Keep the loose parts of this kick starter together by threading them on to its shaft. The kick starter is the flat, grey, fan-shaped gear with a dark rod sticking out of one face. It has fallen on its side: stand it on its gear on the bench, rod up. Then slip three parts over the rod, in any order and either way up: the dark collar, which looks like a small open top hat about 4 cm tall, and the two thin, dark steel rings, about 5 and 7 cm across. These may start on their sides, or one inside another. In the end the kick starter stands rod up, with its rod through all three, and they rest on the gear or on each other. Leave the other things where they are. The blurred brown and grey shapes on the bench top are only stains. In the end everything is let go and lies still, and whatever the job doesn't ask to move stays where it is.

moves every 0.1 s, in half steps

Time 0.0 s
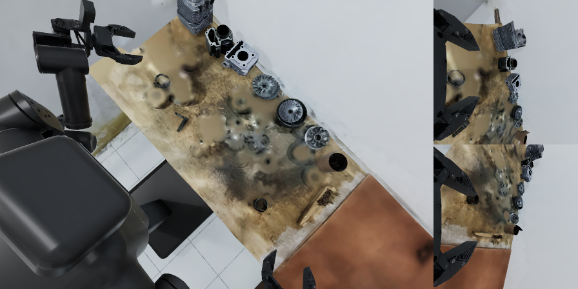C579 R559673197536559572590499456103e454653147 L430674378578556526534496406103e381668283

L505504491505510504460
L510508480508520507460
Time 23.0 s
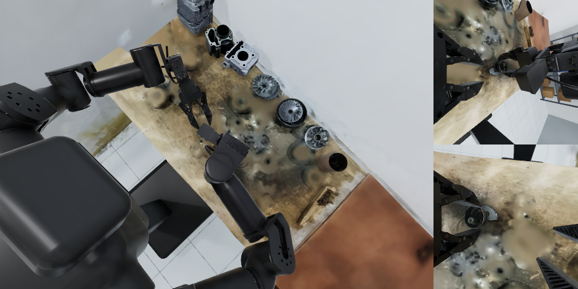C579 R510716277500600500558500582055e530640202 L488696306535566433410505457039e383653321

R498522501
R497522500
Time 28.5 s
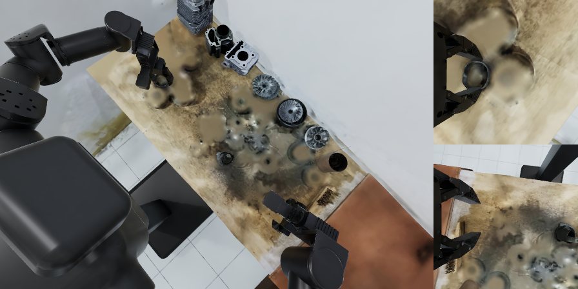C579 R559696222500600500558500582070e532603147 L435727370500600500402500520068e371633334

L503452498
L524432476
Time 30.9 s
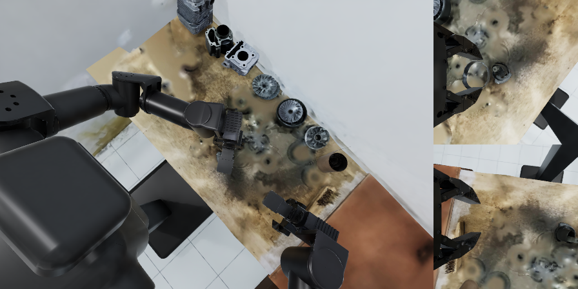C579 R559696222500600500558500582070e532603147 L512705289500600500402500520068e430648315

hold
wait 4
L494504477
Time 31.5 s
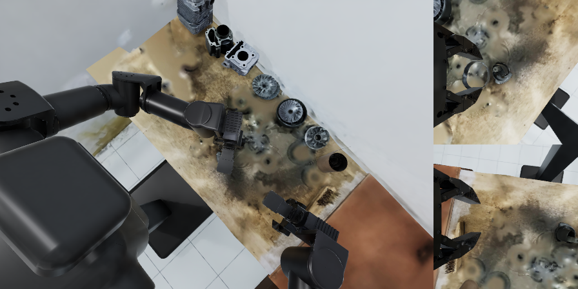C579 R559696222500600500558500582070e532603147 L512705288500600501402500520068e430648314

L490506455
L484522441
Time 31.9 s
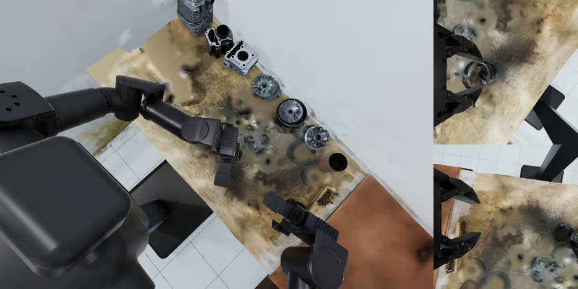C579 R559696222500600500558500582070e532603147 L510710277500600499402500520068e430649312

L496556495
L499554511
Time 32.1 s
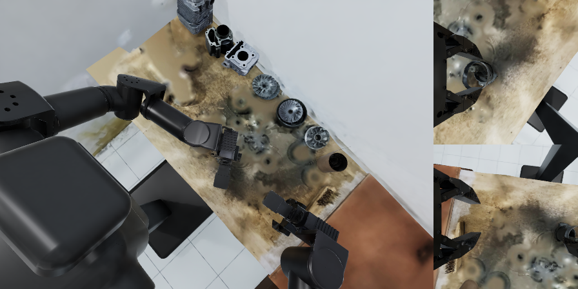C579 R559696222500600500558500582070e532603147 L510715277501600500402501521068e431649312

L498548507
L498536501e506492505
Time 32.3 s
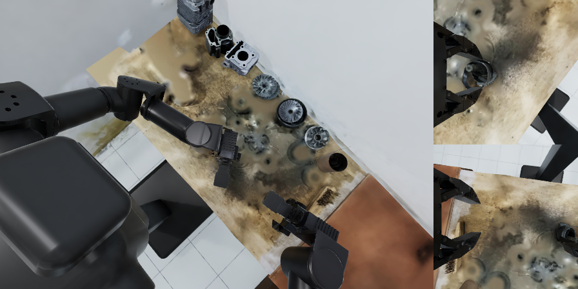C579 R559696222500600500558500582070e532603147 L510720277500600500402500520068e431649312

L499528498e510488510
L502520509
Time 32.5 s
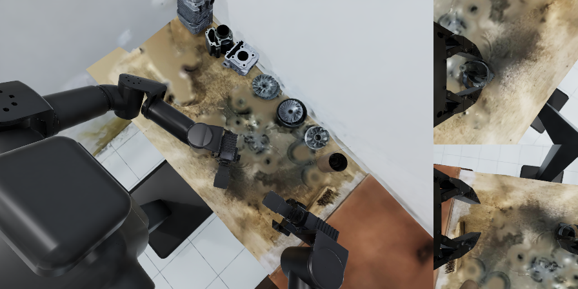C579 R559696222500600500558500582070e532603147 L510722277500600500402500521068e431648313

L502520509
L496520505
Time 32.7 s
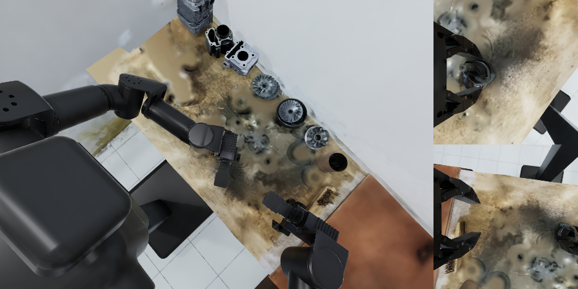C579 R559696222500600500558500582070e532603147 L510724278500600501402500520068e431648313

L491520502
L490514500
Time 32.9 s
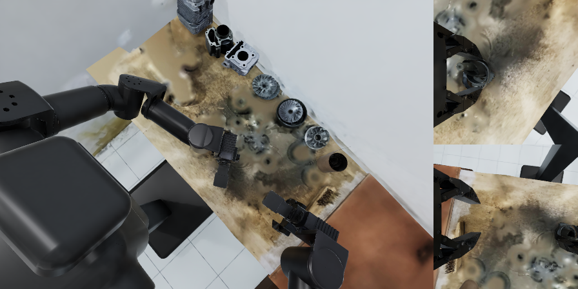C579 R559696222500600500558500582070e532603147 L509725278500600500402500521068e431648312

L492508503e501494507
L498504504e503492508
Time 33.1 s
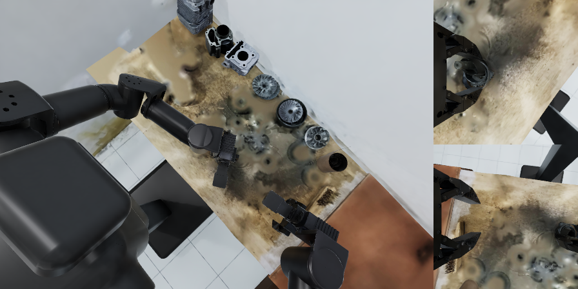C579 R559696222500600500558500582070e532603147 L509726277500600500402500520069e431648313

L501500507
L501500504
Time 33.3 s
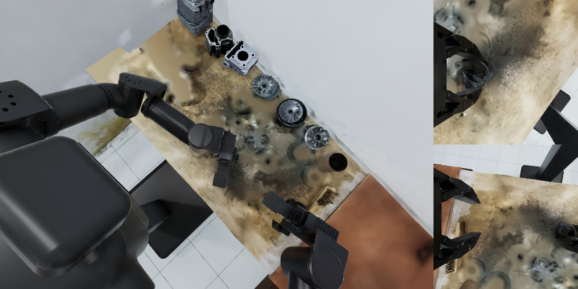C579 R559696222500600500558500582070e532603147 L509726278500600500402500521069e431648313

hold
hold
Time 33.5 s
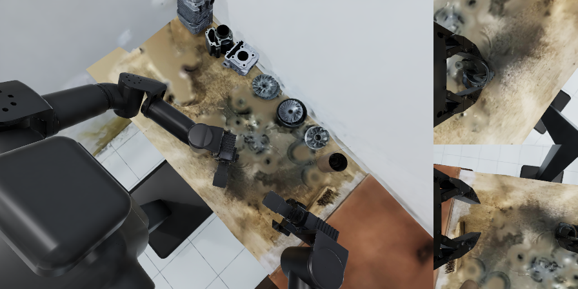C579 R559696222500600500558500582070e532603147 L509726278500600500402500521069e431648313

L500500503500498500516
L501500502500500500516
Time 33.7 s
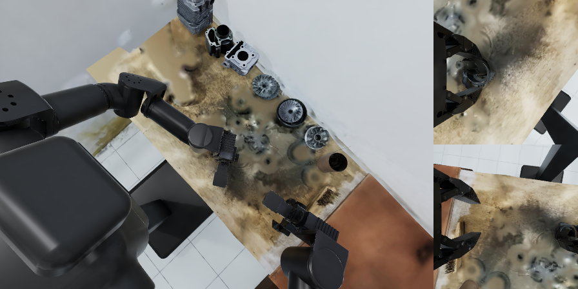C579 R559696222500600500558500582070e532603147 L509726278500600501402500520073e431648313

L500478500500500500514
L500458500500500500507
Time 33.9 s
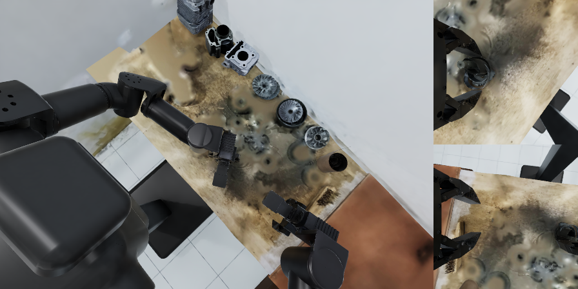C579 R559696222500600500558500582070e532603147 L508724278500600500402499520083e431647314

L503420500
L504396502e515456536
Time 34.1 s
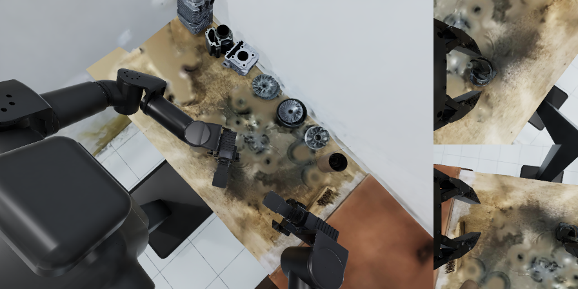C579 R559696222500600500558500582070e532603147 L508715278499600500402499520083e432645316

L511392514e519444544
L513400536
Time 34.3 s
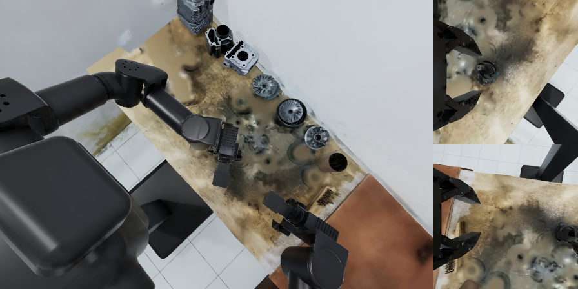C579 R559696222500600500558500582070e532603147 L509705279499600500402499520083e434640320

L512432544
L513460543
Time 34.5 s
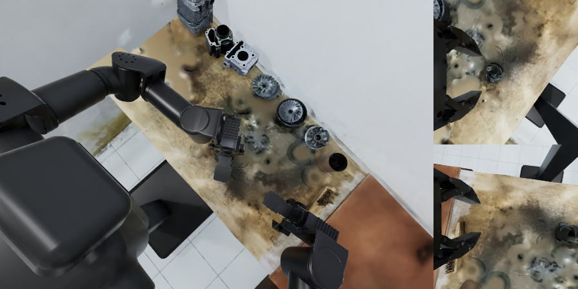C579 R559696222500600500558500582070e532603147 L510699283500600500402500521083e434636323

L505484526e504466525
L501494512e505474516
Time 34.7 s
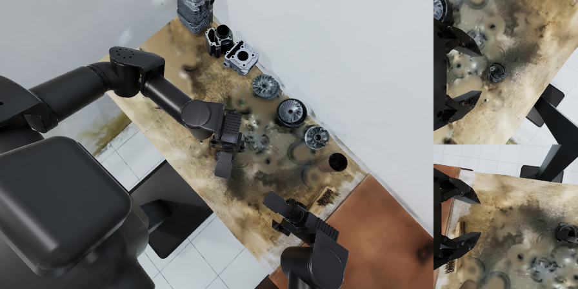C579 R559696222500600500558500582070e532603147 L510698285500600500402500520083e434634325

L502496509
hold
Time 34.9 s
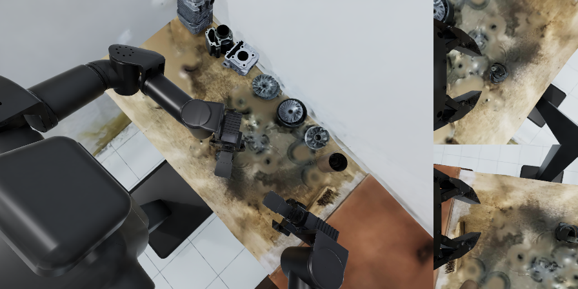C579 R559696222500600500558500582070e532603147 L510697285500600500402500520083e434633326

hold
hold
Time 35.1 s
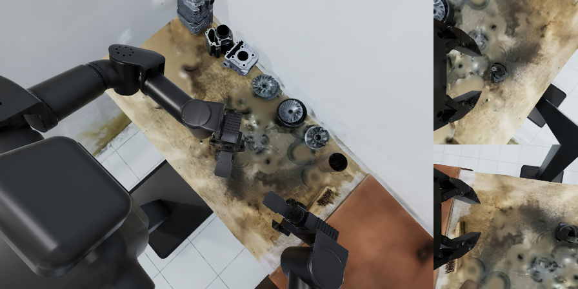C579 R559696222500600500558500582070e532603147 L510697285500600500402500520083e434633326

hold
hold
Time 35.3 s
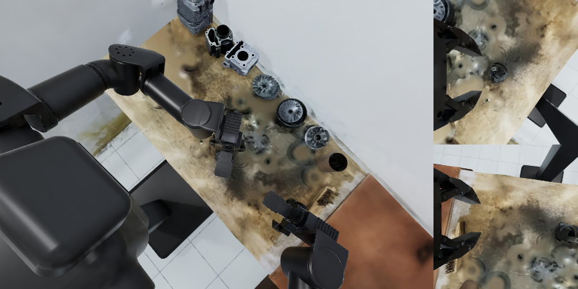C579 R559696222500600500558500582070e532603147 L510697286500600500402500520083e434633326

hold
hold
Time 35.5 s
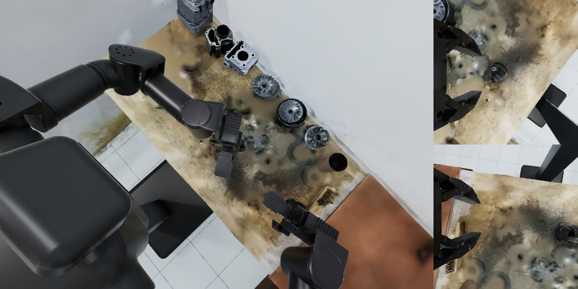C579 R559696222500600500558500582070e532603147 L510697286500600500402500520083e434633326

hold
hold
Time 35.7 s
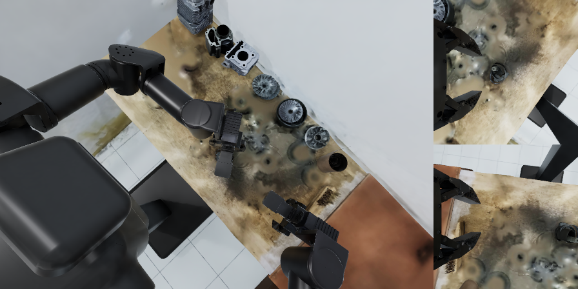C579 R559696222500600500558500582070e532603147 L510697286500600501402500520083e434633326

hold
hold
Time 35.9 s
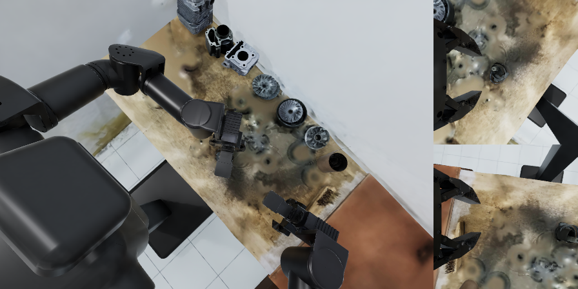C579 R559696222500600500558500582070e532603147 L510697286500600501402500520083e434633326

done
